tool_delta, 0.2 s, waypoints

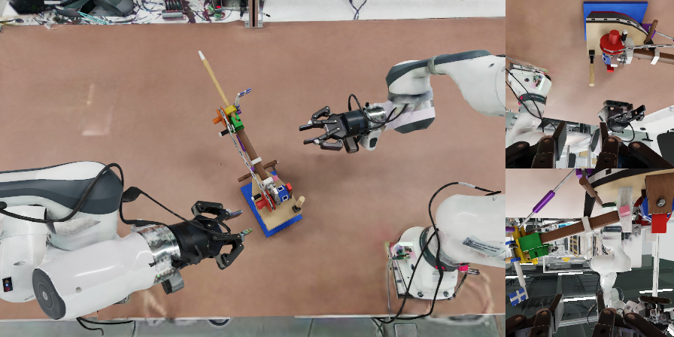R 147 778 386, -97 -1 -24, 24 1 -97, 38. L -29 629 108, 67 65 35, -48 1 88, 37. Camera 1042, -1 94 34, 100 1 0

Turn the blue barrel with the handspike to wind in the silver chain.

R498492497503503502499 L500500500500500500499
